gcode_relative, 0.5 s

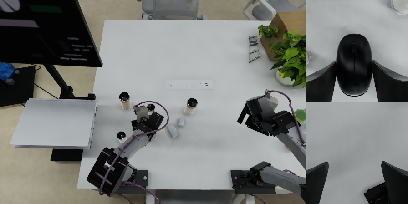R 220 -266 200, 50 -27 -82, -47 -89 0, 87. L 234 238 48, 55 24 -80, 34 -94 -5, 55. Camera -124 193 1064, 46 -1 -89, 0 -100 1

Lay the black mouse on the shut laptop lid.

T1 G91 G1 X0.0 Y0.0 Z0.0 A0.0 B0.0 C0.0 S86.9
T2 G91 G1 X-0.6 Y0.3 Z7.0 A0.1 B0.2 C0.3 S14.2
